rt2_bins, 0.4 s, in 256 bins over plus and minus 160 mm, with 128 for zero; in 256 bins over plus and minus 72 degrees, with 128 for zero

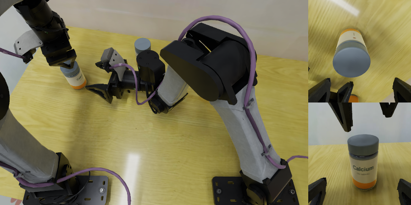R 310 191 69, 18 98 -8, 98 -18 -6, 81. L 337 260 133, 12 0 -99, 90 42 11, 69. Camera -53 13 600, 46 1 -89, 1 -100 0

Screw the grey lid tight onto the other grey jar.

0 128 128 128 128 128 128 22 128 128 128 128 128 128 55
